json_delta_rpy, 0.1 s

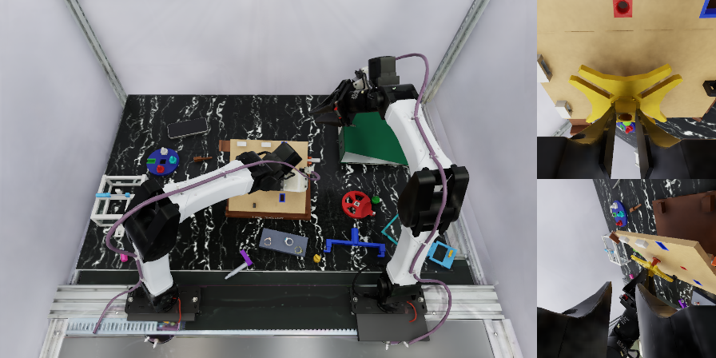R 436 -116 280, 41 72 -56, -25 -50 -83, 24. L 328 52 145, 57 -3 -82, -82 4 -57, 20. Camera -178 10 968, 51 1 -86, 0 -100 -1

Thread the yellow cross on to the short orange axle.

{"left": {"position": {"x": 1.1, "y": 0.0, "z": -2.2}, "grip": 0.00}}
